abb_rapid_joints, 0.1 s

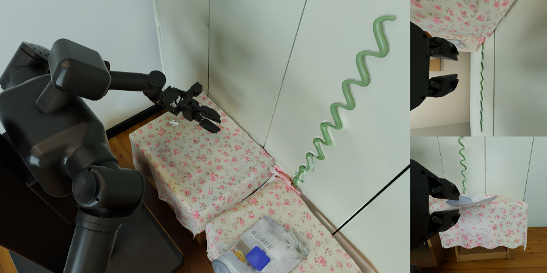R joints 48 -27 4 -74 -126 1 55, 120 -444 -11, 95 -16 -26, -25 4 -97, 28. L joints -41 27 -55 -59 115 46 -30, 483 -54 199, 25 -97 0, 0 0 100, 41. Camera -26 -575 1174, 37 43 -82, 76 -65 0
T_ROB_R: MoveAbsJ [48.5,-26.7,4.0,-73.5,-126.2,1.2,55.4], vmax, fine, tool0;
T_ROB_R: g_MoveTo 27.6;
T_ROB_L: MoveAbsJ [-41.2,26.6,-55.3,-58.7,115.1,46.3,-29.9], vmax, fine, tool0;
T_ROB_L: g_MoveTo 41.5;

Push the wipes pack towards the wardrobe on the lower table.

T_ROB_R: MoveAbsJ [53.3,-25.4,-0.6,-83.3,-125.4,-0.5,45.4], vmax, fine, tool0;
T_ROB_R: g_MoveTo 14.1;
T_ROB_L: g_MoveTo 41.8;
